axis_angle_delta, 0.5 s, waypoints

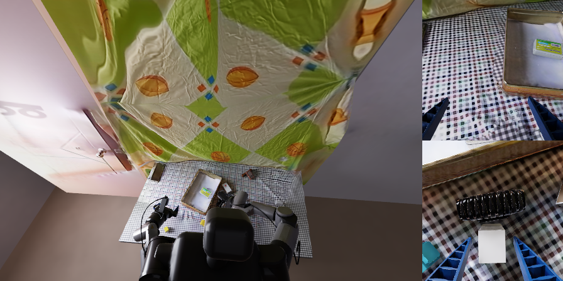R 382 -63 28, 21 27 -94, 80 -60 0, 55. L 337 312 125, 78 -21 -59, -24 -97 2, 101. Camera -62 17 1338, 63 4 -78, 7 -100 1

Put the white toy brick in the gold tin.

right position: -0.1 0.0 -0.4; rotation: 0.81 -0.15 -0.57 0.2; gripper: 1.6
